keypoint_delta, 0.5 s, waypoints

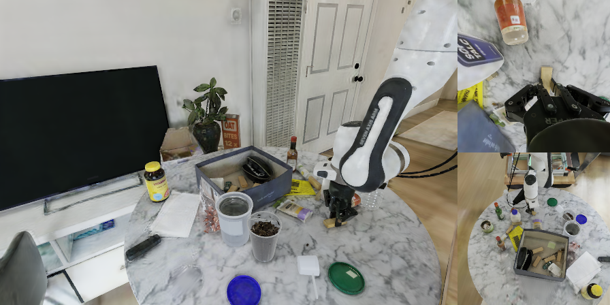R 336 559 568, 0 100 -1, 23 -1 -97, 25. Camera 577, -2 45 89, 100 5 0

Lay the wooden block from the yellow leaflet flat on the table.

R499502500503499477493500525
